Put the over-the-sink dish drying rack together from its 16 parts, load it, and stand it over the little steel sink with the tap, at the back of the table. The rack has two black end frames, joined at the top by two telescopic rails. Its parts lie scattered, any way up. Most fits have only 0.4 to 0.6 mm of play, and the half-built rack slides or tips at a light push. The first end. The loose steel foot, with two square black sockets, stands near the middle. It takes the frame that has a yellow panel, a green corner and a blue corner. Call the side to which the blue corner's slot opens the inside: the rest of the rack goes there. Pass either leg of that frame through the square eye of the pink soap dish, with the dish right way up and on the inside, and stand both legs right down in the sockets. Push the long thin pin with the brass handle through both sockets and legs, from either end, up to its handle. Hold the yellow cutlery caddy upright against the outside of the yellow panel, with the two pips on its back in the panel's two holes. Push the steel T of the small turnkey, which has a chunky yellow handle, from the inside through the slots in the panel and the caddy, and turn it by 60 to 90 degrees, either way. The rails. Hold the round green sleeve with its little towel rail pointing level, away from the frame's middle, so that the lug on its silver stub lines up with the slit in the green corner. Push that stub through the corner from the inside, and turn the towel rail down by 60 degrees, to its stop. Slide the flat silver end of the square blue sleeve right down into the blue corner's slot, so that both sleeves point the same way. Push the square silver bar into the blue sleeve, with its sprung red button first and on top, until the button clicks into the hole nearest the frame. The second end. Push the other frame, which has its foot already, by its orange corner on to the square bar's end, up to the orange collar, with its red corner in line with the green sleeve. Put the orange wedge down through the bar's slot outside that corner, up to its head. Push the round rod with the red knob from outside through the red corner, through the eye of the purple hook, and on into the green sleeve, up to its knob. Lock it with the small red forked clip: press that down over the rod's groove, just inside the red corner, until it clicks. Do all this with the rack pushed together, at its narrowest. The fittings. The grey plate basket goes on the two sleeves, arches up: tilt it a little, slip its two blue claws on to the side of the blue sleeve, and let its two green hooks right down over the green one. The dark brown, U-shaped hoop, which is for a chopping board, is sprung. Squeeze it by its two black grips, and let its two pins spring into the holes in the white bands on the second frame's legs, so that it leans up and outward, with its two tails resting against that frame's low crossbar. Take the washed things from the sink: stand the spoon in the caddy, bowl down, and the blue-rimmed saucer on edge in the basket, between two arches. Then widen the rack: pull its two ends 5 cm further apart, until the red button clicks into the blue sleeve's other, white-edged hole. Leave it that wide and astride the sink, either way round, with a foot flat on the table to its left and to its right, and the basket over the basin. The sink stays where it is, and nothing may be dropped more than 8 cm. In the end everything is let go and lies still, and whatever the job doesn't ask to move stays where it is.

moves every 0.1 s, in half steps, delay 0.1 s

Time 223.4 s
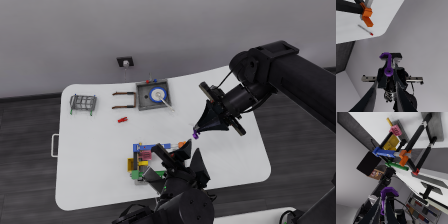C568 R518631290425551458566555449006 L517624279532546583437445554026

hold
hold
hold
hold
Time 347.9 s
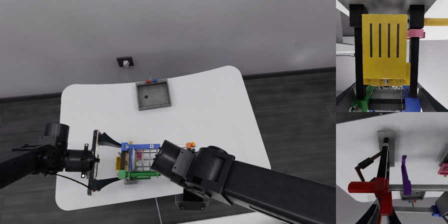C568 R516650277501594534400501500010 L472655275593537503497500600082

R497476527500498502491 L497480525
R495480544500496502491 L496482542500498500490
R492484563500494502491 L495488556
R491490567500492500491 L494492560500496500490
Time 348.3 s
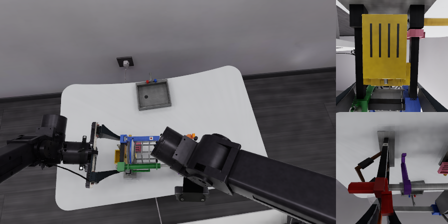C568 R515646284500594534400500500010 L472651282593537504496499600082

R492492569500492500491 L492494563
R492492569500492500491 L493494565498496500490
R490494569500492500491 L493496565498496500490
R490496569500492502491 L493498565498494500490
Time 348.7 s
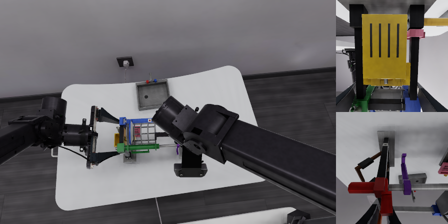C568 R514645298500594534400501497010 L471650294593537506494499600082

R490496569498492502491 L493500567
R492496571498492502491 L493500567498496500490
R490496569500492500491 L491500567500496500490
R489496568500492500491 L493500565498496500490
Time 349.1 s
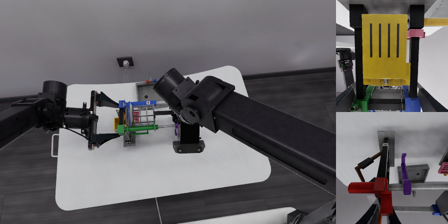C568 R513645311499594534400501494010 L469650306593537508491500600082

R492498569498494500491 L493500567498496500490
R492498569498494502491 L493500567498496500490
R491498567498492502491 L491500567500494500490
R491500567498492502491 L491502567
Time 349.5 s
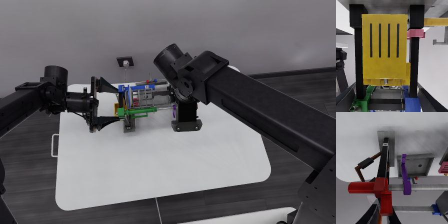C568 R512645325498594534400501492010 L468651319593536510489501599082

R493500565500494502491 L493502565
R493500557500494500491 L493502557500496502490
R494500542498494500491 L494502542
R495500534 L495502536
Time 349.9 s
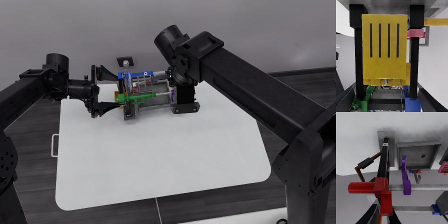C568 R510646336497594534401501489010 L467652329592536512487501599082

R498500529 L496504531
R497500525 L496502529502498502490
R496498521500496502491 L497502523
R497498517 L496500521
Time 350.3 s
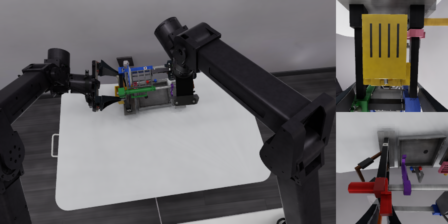C568 R510647341497594533401501488010 L467653333592536512486502599082

R498496513 L497498517
R498498511 L497500515
R497500513 L497502517
R497502515 L496504519502498502490
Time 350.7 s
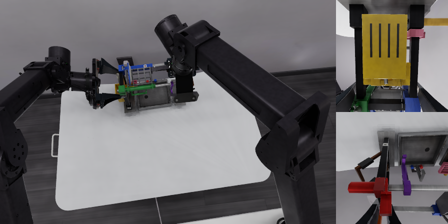C568 R510648343498594533401502488010 L467654335592536513486502599082

R498500511 L497502515
R497496507 L498498511
R499492504 L498496509
R498492502 L498494509
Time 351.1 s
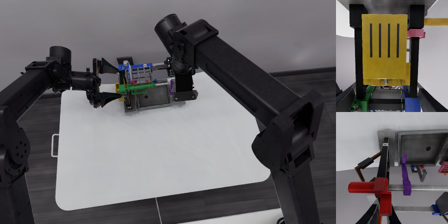C568 R510649344497594533401502487010 L467655336592536513485503599082

R498494502 L498496509
R498494502 L498496509
R498494502 L497496507
R498494500 L499498504
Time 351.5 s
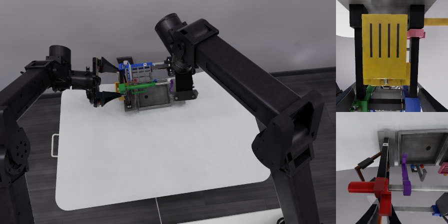C568 R510649345497594533401501487010 L467654337592536513485502599082

R498496500
hold
hold
hold
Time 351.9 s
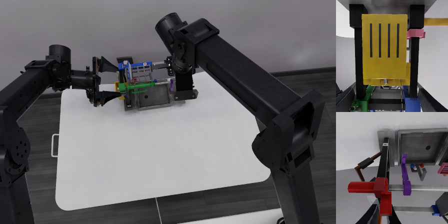C568 R509649345496594533401501487010 L466654337592536514485501599082

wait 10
R500510500 L500512500
R500520500 L500520500
R500520500 L500520500
R500520502 L500524498
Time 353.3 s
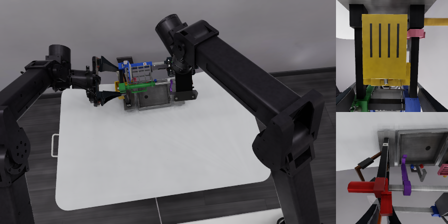C568 R509651345496594533401501487010 L466656338592537514485500599082

R500518502 L500522498
R500520502 L502522498
R502518500 L502518498
R502516500 L501518496
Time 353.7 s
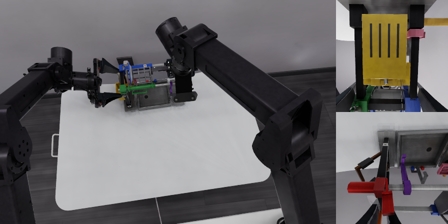C568 R509653345496594534401500487010 L466658338592537514485500599082

R502514500 L501518496
R502512500 L502518498
R500512500 L502518498
R500510502 L501514496
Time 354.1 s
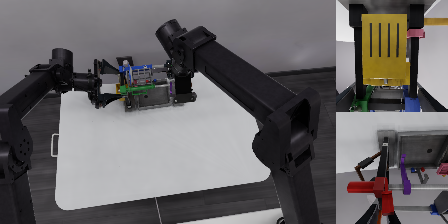C568 R509654345496594533401500487010 L466660338592537514485500599082

R500508502 L501510496
R502508502 L501508496
R500508502 L501508496
R500508502 L501508496
R502508500 L501506496
R502506500 L502504498
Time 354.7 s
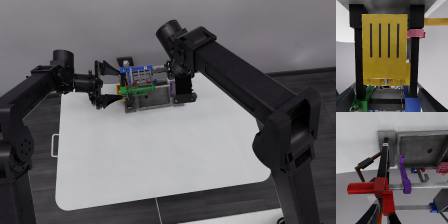C568 R509654345496594534401500487010 L466661338592537514485500599082

R502506500 L502504498
hold
hold
hold
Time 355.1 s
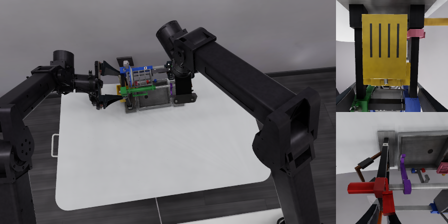C568 R509654345496594534401500487010 L466661338592536514485500599082

R500502500500498500514 L500502498500498500514
R500502500500498500509 L500502500500498500507
R500500500500498500506 L500502500499498504506
R505504493 L496506503500498508500
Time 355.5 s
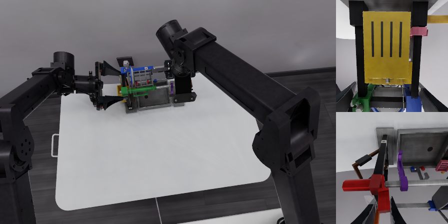C568 R509654346495593535401500486019 L467660337593533514485501599087

R505504493 L496508503500498508500
R505504493 L496508503499498506500
R503504495 L496508503499498506500
R502502498 L496506503
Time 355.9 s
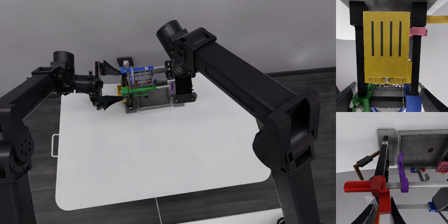C568 R509654345496594534401500486018 L467660337593535514485501599087

R502486498 L485506499
R500470498 L475504497
R499450496 L466504495
R501440494 L460506494
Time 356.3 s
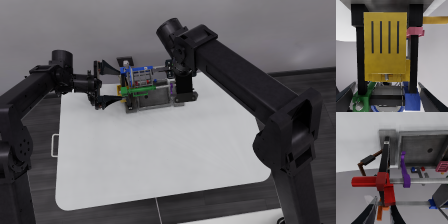C568 R510650345496594534401501486018 L464659338592537514485499599087

R501436485 L463502491
R500440482 L473498489
R500448482 L480494490
R500466488 L478492490
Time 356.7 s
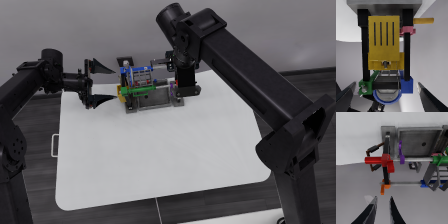C568 R510638343495594534401500485018 L458657337592537515485499599087

R500480492 L476490491
R499488494 L476492491
R499490496 L480494492
R497490496 L484496493
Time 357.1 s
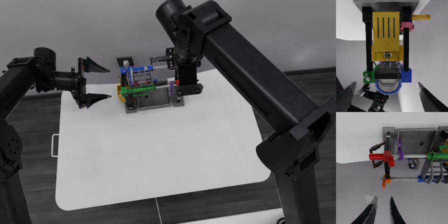C568 R510635342495594534401500485018 L455654336592537515485499599087

R498494498 L489500494
R498496498 L487502495
L487502495
L485502495
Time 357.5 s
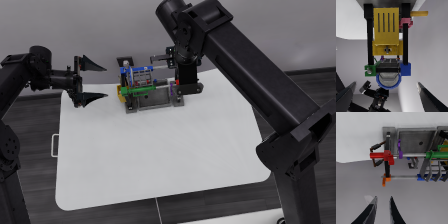C568 R510634342495594534401500485018 L453651336592537515485498599087

L489506494
L495510495
L497512496
L497512496
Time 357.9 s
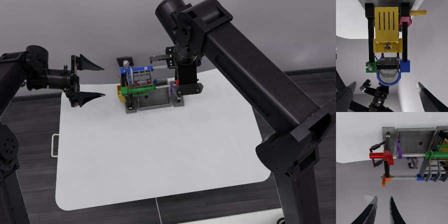C568 R510634342495594534401500485018 L452651336592537515485498599087

L499512496
L499512496
L497510496
L498506498
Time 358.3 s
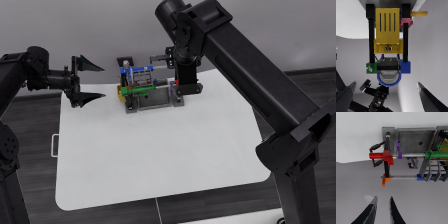C568 R510634342495594534401500486018 L452652335592536514485500599087

hold
hold
hold
hold
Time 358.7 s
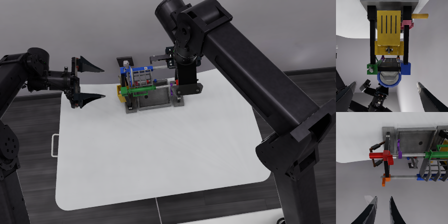C568 R510634342495594534401500486018 L451652335592536514485501599087

hold
hold
hold
hold
